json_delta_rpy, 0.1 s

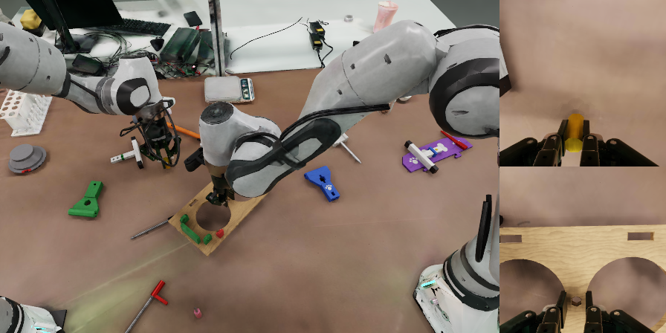R 305 18 62, 4 1 -100, 69 -72 2, 23. L 485 209 34, -28 -9 -96, 29 -96 1, 20. Camera -202 3 857, 62 -6 -79, -10 -99 0

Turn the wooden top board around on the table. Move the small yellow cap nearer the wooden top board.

{"right": {"position": {"x": 0.1, "y": -1.1, "z": 1.2}, "rotation": {"roll": 0.2, "pitch": 0.1, "yaw": -3.9}, "grip": 0.00}, "left": {"position": {"x": -0.3, "y": 0.4, "z": -3.4}, "grip": 0.00}}
